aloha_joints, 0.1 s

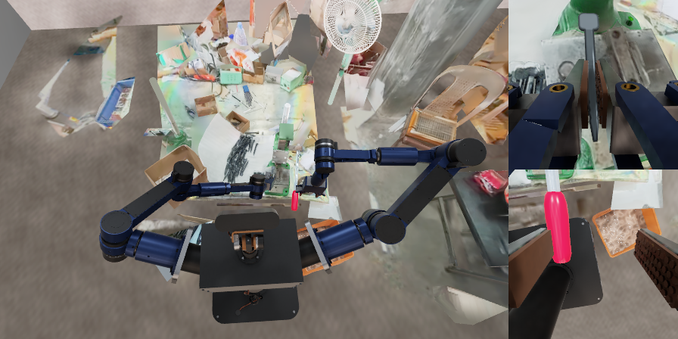R joints 25 25 -130 108 83 93, 233 -264 376, 11 -2 -99, -19 -98 0, 62. L joints -161 -115 38 -27 -46 89, 470 -129 88, 63 -30 -72, -33 -94 10, 5. Camera -186 -16 1457, 46 -1 -89, -5 -100 -1
[-2.812, -2.005, 0.669, -0.468, -0.804, 1.562, 0.07, 0.428, 0.445, -2.268, 1.893, 1.454, 1.632, 0.82]

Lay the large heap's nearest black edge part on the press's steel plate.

[-2.790, -2.043, 0.605, -0.455, -0.780, 1.568, 0.04, 0.428, 0.445, -2.268, 1.893, 1.454, 1.632, 0.84]
